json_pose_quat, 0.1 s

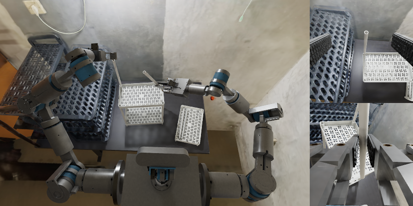R 509 22 498, 50 66 -55, 86 -38 33, 14. L 536 288 676, 70 7 -71, 10 -100 0, 92. Camera -105 6 1318, 52 3 -86, 3 -100 -2
{"right": {"position": [0.509, 0.022, 0.498], "rotation": [0.119, -0.692, -0.546, -0.457], "gripper": 0.014}, "left": {"position": [0.536, 0.288, 0.676], "rotation": [0.020, -0.925, -0.045, -0.377], "gripper": 0.092}}

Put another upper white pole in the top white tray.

{"right": {"position": [0.514, 0.018, 0.490], "rotation": [0.125, -0.705, -0.537, -0.445], "gripper": 0.000}, "left": {"gripper": 0.093}}
